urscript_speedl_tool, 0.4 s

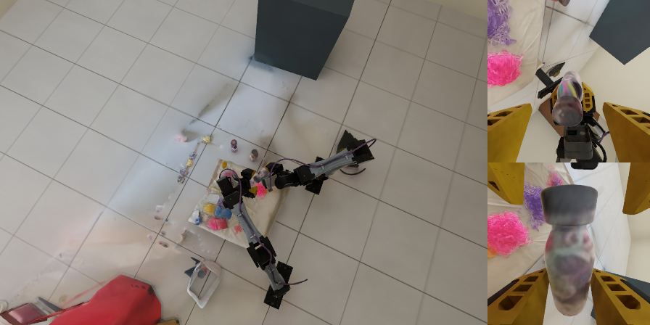R 133 1175 258, -65 67 37, -27 -66 70, 49. L 63 1153 213, 69 44 58, -14 -70 70, 92. Camera 1285, 1 97 25, 100 -1 0

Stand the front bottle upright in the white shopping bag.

speedl(in_tool([0.001, 0.001, 0.001, 0.01, -0.01, -0.01]), a=5) # right
rq_move(235) # right
speedl(in_tool([-0.001, 0.002, -0.001, 0.00, 0.01, -0.02]), a=5) # left
rq_move(1) # left
